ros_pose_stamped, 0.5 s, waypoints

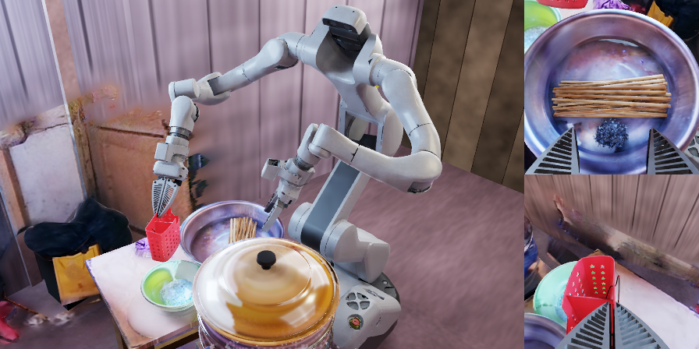R 644 -196 208, 66 29 -69, 41 -91 0, 2. L 387 12 142, 26 -35 -90, -81 -59 0, 86. Base. Camera 1459 925 1274, -62 -54 -56, -66 75 0
right_pose: {position: {x: 0.6444, y: -0.1959, z: 0.2077}, orientation: {x: -0.899, y: -0.191, z: -0.386, w: 0.081}}
right_gripper: {position: 0.0021}
left_pose: {position: {x: 0.3869, y: 0.0124, z: 0.1422}, orientation: {x: 0.868, y: -0.443, z: 0.200, w: 0.102}}
left_gripper: {position: 0.0859}
base: {forward: 0.0000, left: 0.0000, turn_left: 0.000}

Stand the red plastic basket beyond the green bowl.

right_pose: {position: {x: 0.7794, y: -0.2331, z: 0.1875}, orientation: {x: -0.907, y: -0.124, z: -0.398, w: 0.048}}
right_gripper: {position: 0.0000}
left_pose: {position: {x: 0.3868, y: 0.0123, z: 0.1422}, orientation: {x: 0.868, y: -0.443, z: 0.200, w: 0.102}}
left_gripper: {position: 0.0855}
base: {forward: -0.0002, left: -0.0001, turn_left: 0.000}
